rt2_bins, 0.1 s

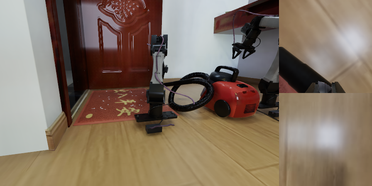R 271 -390 319, 47 1 -89, 2 -100 0, 90. L 505 113 153, 41 -31 -86, -60 -80 0, 9. Camera -569 560 306, 95 -22 -24, -23 -97 0

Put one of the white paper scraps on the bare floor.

0 128 128 128 128 128 128 0 129 118 126 126 125 120 236
